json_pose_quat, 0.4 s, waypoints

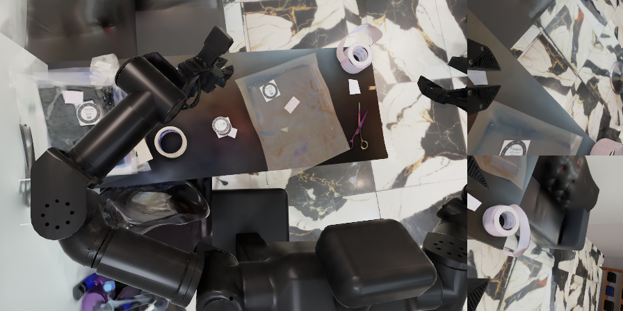R 509 -347 203, 71 41 -58, 50 -86 0, 103. L 542 197 85, 47 -45 -76, -69 -72 -1, 18. Camera 216 247 866, 8 -9 -99, 0 -100 9
{"right": {"position": [0.509, -0.347, 0.203], "rotation": [0.122, -0.857, -0.230, -0.444], "gripper": 0.103}, "left": {"position": [0.542, 0.197, 0.085], "rotation": [0.126, 0.871, -0.349, 0.323], "gripper": 0.018}}

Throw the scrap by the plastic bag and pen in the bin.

{"left": {"position": [0.535, 0.217, 0.103], "rotation": [0.151, 0.838, -0.376, 0.365], "gripper": 0.006}}
